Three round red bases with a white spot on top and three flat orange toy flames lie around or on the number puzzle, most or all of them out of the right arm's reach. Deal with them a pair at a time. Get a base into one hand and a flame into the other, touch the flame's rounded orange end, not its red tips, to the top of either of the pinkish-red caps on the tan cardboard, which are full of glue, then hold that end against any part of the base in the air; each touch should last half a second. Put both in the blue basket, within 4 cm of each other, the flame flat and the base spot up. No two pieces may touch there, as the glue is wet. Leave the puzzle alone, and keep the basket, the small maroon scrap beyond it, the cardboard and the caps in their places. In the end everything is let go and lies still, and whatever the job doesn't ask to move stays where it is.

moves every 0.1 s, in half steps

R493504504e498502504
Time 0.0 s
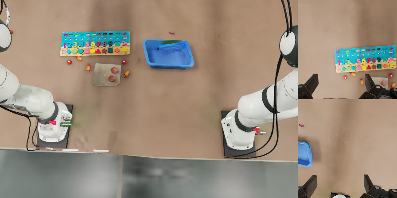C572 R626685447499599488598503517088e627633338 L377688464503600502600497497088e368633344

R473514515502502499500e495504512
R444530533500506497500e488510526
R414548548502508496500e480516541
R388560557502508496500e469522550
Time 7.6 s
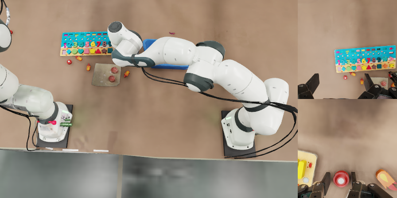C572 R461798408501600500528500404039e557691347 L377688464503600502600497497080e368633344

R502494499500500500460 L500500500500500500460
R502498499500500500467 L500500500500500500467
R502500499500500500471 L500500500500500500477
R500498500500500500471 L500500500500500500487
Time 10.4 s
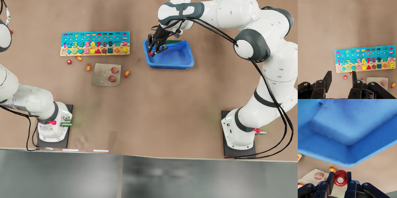C572 R503769406458580457570498429029e597650357 L377688464503600502600497497042e368633344

R510492496497496505490
R510494496497496505490
R514496498497496505490
R509494498498496504490
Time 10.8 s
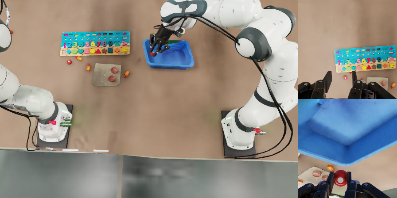C572 R506769405457578454572500431029e598650358 L377688464503600502600497497042e368633344

R503496497
hold
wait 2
L511510501e501500502
L546538505500504500500e508502503
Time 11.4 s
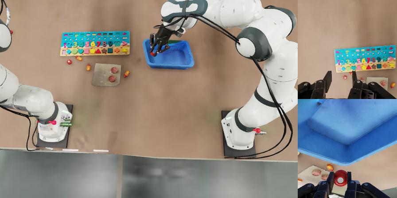C572 R506768405456577454573500431029e598650358 L378689464503600502600497496042e368633344

L594576508500510500500e518504508
L639616502500516503500e529506512
L667642482500518503500e536506511
L685662454500520503500e539506506
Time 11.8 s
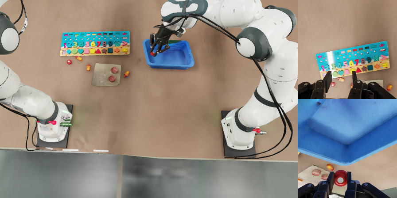C572 R506768405456577454573500431029e599650358 L410715461502600500599498483042e375634346

L691674422503522503500e544506502
L688682390503524503500e548508498
L675680357501526502500e552508492
L648672332501526502500e552508490
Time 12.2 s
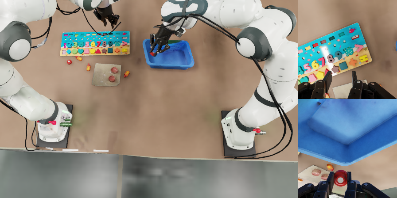C572 R506768405456577454573500431029e599650358 L449753434500600499593500464042e386636346

L615656321503524500500e547508484
L583636320503522500500e543506479
L552612336502520499500e538508480
L528588365502516499500e532506483
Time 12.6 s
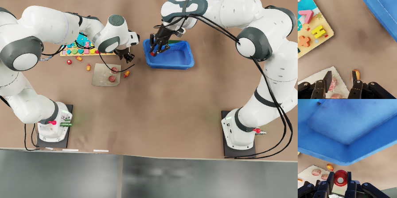C572 R506768405456577454573500431029e599650358 L465780397500600500586500449042e395638343

L513562399502512499500e522504486
L503534442500506500500e512502492
L501510483e503500497
hold
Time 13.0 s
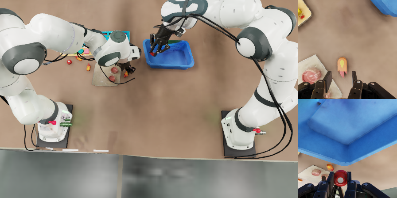C572 R506768405456577454573500431029e599650358 L466787386500600500584500446042e398638341

hold
hold
hold
L499506498500502500492
L497512500500502500492
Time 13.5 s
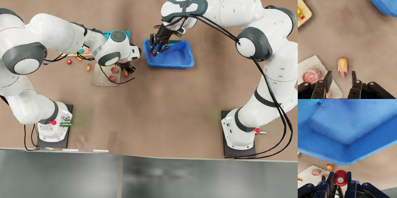C572 R506768405456577454573500431029e599650358 L466787386500600499584500445037e398639341

L497516500500500500494
L500516500
L500514500
L500510500
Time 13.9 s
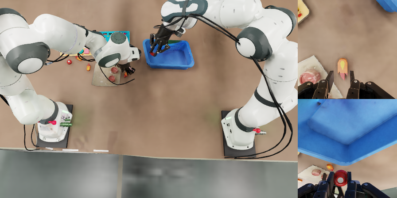C572 R506768405456577454573500431029e599650358 L466790386500600499584500445034e400640342

L500510500
L499512498
L499516498
L500516500
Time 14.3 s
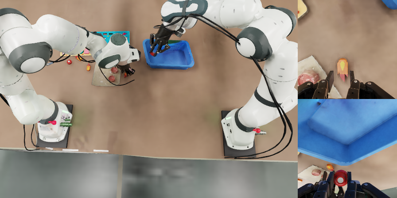C572 R506768405456577454573500431029e599650358 L465793386500600499584500445034e401641343

L500514500
L500508500
L501510502
L501512502
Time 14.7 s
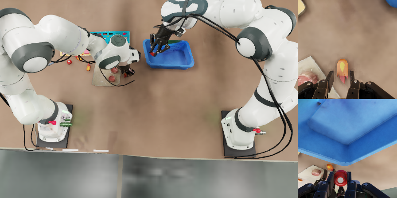C572 R506768405456577454573500431029e599650358 L465795386500600499584500445034e402642344

L501514502
L501512502
L501510502
L501508502
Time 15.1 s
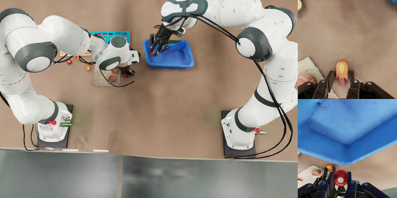C572 R506768405456577454573500431029e599650358 L465797386500600499584500445034e403643345

L501508502
L501506502
L501506502
L503506503
L501508502
L501510502
L500500500
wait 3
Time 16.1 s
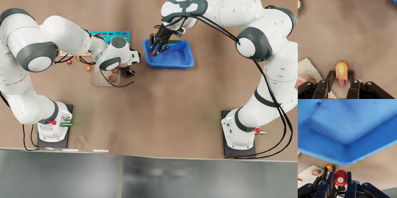C572 R506768405457577454573500431029e599650358 L465798386500600499584500445034e404643345

L500498500500500500466
L500494500500500500466
L500496500500500500469
L499498498500500500479
